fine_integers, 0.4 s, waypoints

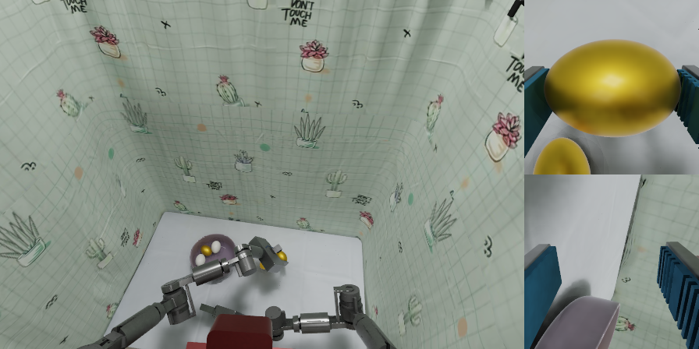R 293 184 79, 31 89 -34, -13 40 91, 50. L 520 -95 96, 34 -50 -79, -82 -58 2, 61. Camera -63 -39 1223, 69 3 -72, 6 -100 1
29336,18381,7868,985,23306,15595,5047,52020,-9514,9605,24127,-12429,8069,6081

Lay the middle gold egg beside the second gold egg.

29336,18381,7868,981,23305,15593,5016,51855,-10362,9707,23879,-12623,8288,5669
